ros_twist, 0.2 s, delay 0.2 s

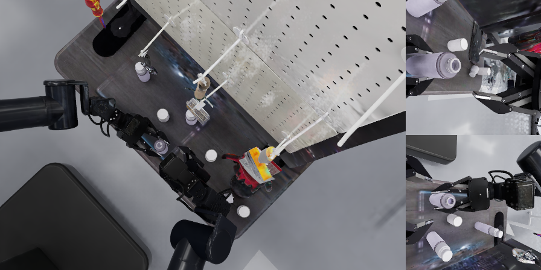R 493 -90 148, 2 70 -71, 100 4 7, 58. L 492 -36 70, 22 -85 -47, -97 -25 0, 32. Camera 485 -192 1401, 9 8 -99, 73 -69 1

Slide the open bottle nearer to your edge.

right_twist: {linear: {x: 0.000, y: 0.056, z: -0.026}, angular: {x: 0.13, y: 0.11, z: -0.08}}
right_gripper: {position: 0.058}
left_twist: {linear: {x: 0.000, y: 0.000, z: 0.000}, angular: {x: 0.00, y: 0.00, z: 0.00}}
left_gripper: {position: 0.000}
